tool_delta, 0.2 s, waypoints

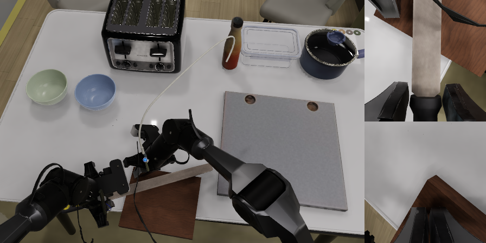R -117 830 302, -51 84 -19, 79 55 29, 0. L -191 779 222, 12 97 18, 32 14 -94, 29. Camera 866, 0 87 49, 100 0 0

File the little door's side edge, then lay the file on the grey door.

R484514521498493503500 L501499498502501501471
